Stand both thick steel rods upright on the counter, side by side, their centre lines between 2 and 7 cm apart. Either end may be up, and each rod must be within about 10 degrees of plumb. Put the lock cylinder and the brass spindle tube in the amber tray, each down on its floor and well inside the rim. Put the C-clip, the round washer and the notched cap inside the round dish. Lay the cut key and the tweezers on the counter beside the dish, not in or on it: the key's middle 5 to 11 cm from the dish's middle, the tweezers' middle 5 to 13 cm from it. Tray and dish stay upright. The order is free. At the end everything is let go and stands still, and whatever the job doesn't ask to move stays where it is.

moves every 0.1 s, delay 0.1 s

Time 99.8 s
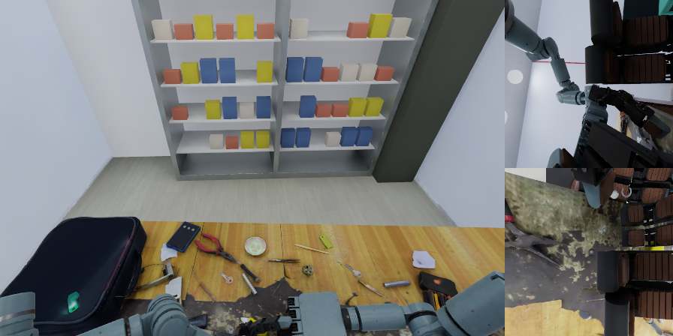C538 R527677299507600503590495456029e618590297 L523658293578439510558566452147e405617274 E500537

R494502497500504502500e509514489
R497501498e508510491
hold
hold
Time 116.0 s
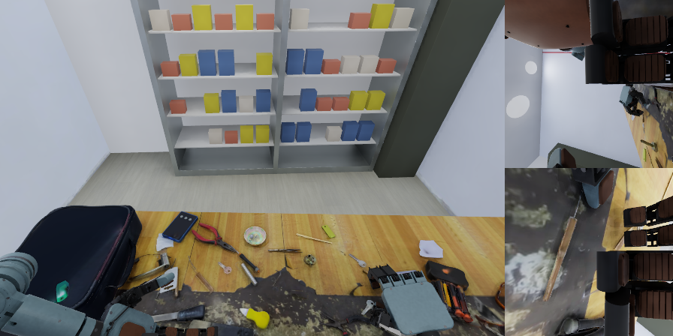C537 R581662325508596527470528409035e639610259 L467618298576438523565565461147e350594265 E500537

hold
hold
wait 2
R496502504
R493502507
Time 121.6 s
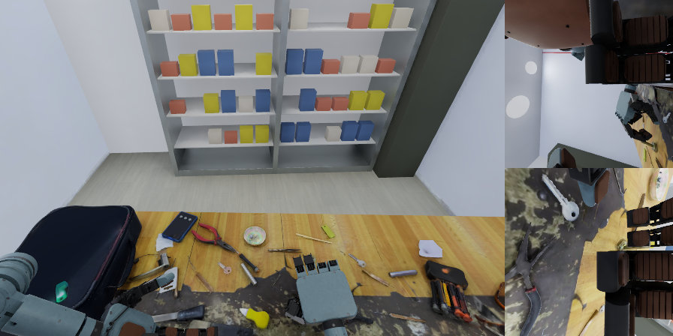C537 R532655328508596526471528408044e600621268 L467618298576438523565565461147e350594265 E500537

R512507493
R515509492
R513509493
R510509495
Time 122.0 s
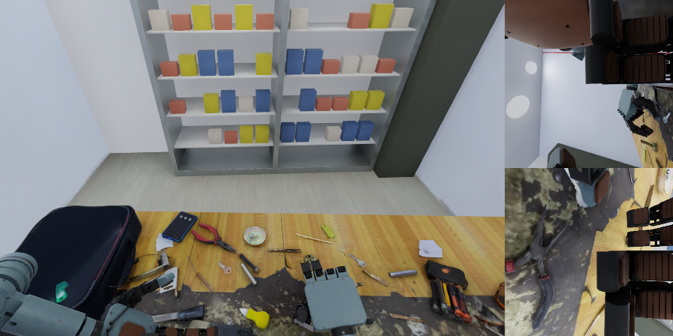C537 R538658325508596527471528409044e603622266 L467618298576438523565565461147e350594265 E500537

R505507497
R502505499
R500503500
hold
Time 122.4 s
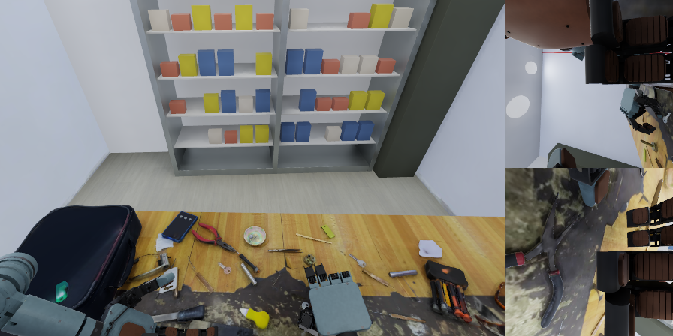C537 R539660324508596526471528409044e604622265 L467618298576438523565565461147e350594265 E500537

hold
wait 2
R500502500
R500503500
R500503500
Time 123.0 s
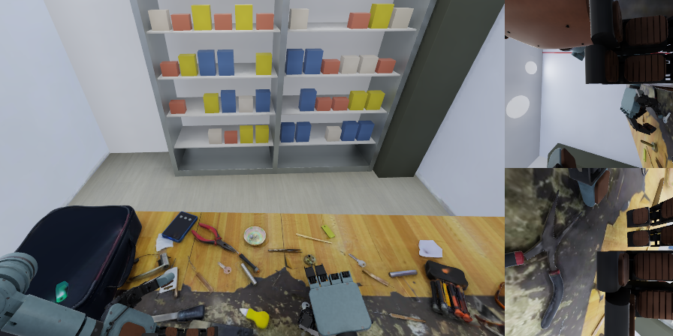C537 R539661324508596526471528409044e604622265 L467618298576438523565565461147e350594265 E500537

R500503500
R500503500
R500502500
R500500500
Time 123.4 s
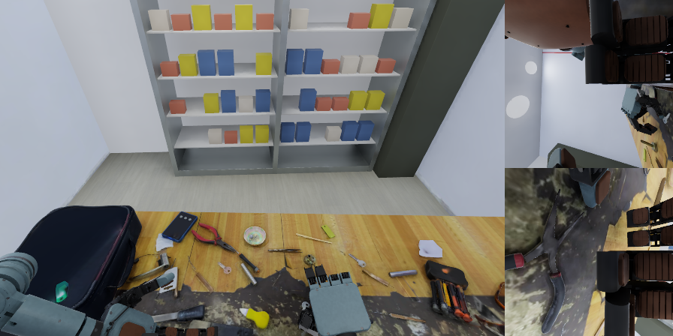C537 R539662324508596527470528409042e604622265 L467618298576438523565565461147e350594265 E500537

hold
hold
hold
R495501502
R490502504
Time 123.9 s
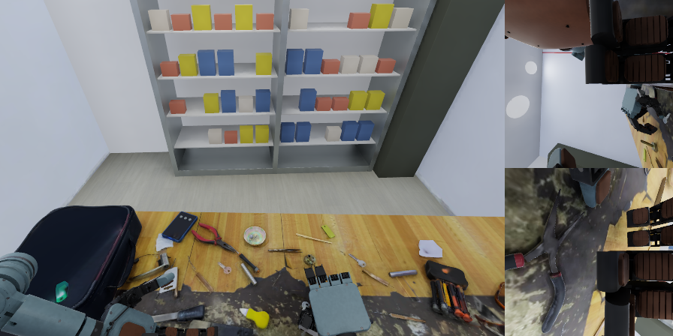C537 R538662324508596527470528409041e602622265 L467618298576438523565565461147e350594265 E500537

R483501506
R477500508
R475500509
R475500508
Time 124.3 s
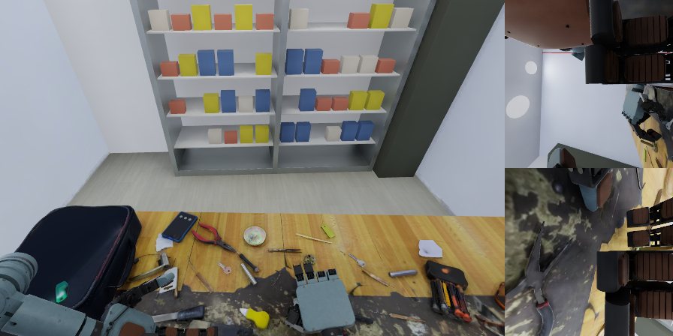C537 R530662328509596527471528409040e594622265 L467618298576438523565565461147e350594265 E500537

R474500508
R474500509
R474499508500497500500
R475499508500496500500
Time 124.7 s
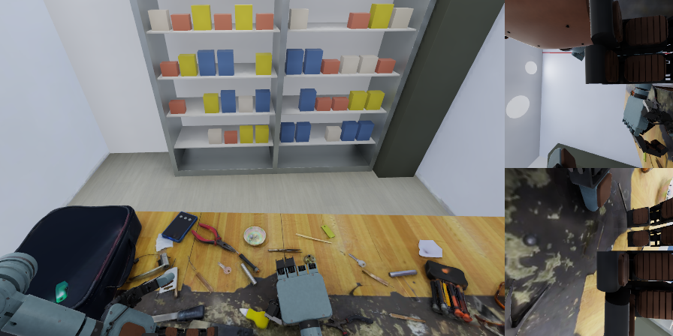C537 R518662331508596527472528408040e584620266 L467618298576438523565565461147e350594265 E500537

R479499507500496500500
R484499506500496500500
R490500503
R494500502501499500500
